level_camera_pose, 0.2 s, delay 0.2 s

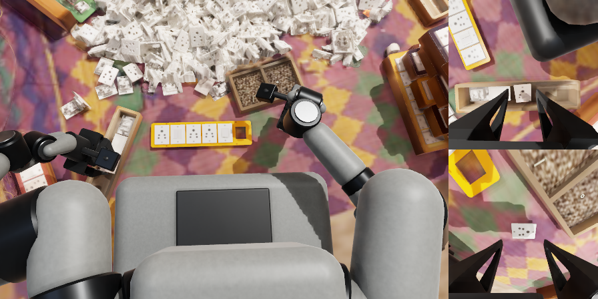R 207 878 273, 1 100 -2, 40 1 92, 74. L -267 865 148, 41 90 -16, -36 0 -93, 50. Camera 939, 3 98 21, 100 -3 0
R552719318501600498540501592074 L433716287541590484464500407050

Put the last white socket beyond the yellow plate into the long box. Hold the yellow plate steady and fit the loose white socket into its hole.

R552719318501600498540501592075 L448712299524597494429513431050
